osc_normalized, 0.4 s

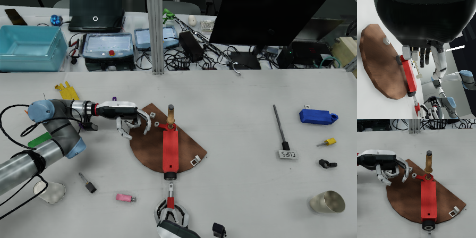R 276 -47 39, 73 -2 -68, 2 100 -1, 26, tips -29 115 188, -30 155 189, -52 159 185, -19 106 114, -62 116 85. L 534 72 157, -81 -46 37, -47 88 7, 60, tips -66 -93 182, -64 -171 185, -84 -159 173, -37 -102 119, -79 -117 77. Camera 186 -29 844, 50 -7 -86, -6 -100 5

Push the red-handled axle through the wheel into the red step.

[0.009, 0.001, -0.020, 0.000, 0.000, 0.000, 1.00, 0.000, 0.000, 0.000, 0.000, 0.000, 0.000, 0.000, 0.000, 0.000, 0.000, 0.000, 0.000, 0.000, 0.000, 0.000, 0.000, 0.000, 0.000, 0.000, 0.000, 0.000, -0.14, 0.000, 0.000, 0.000, 0.000, 0.000, 0.000, 0.000, 0.000, 0.000, 0.000, 0.000, 0.000, 0.000, 0.000, 0.000]
